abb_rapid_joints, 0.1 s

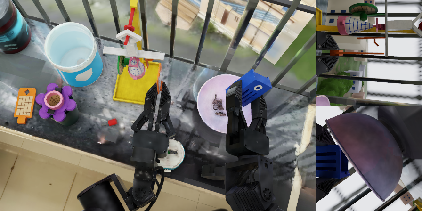R joints 20 -21 33 -101 145 42 40, 399 -226 113, 95 -30 -12, 31 77 56, 56. L joints -28 25 -88 -75 29 -38 49, 448 -31 98, 93 -36 0, -36 -93 4, 10. Camera 174 34 891, 28 -6 -96, -21 -98 0
T_ROB_R: MoveAbsJ [19.7,-20.9,33.4,-101.1,144.6,42.3,39.9], vmax, fine, tool0;
T_ROB_R: g_MoveTo 56.1;
T_ROB_L: MoveAbsJ [-27.6,24.8,-88.0,-75.2,29.3,-37.6,48.7], vmax, fine, tool0;
T_ROB_L: g_MoveTo 9.7;

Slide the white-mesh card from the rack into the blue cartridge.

T_ROB_R: g_MoveTo 14.6;
T_ROB_L: MoveAbsJ [-26.1,29.5,-89.8,-82.2,26.6,-35.5,52.3], vmax, fine, tool0;
T_ROB_L: g_MoveTo 0.0;
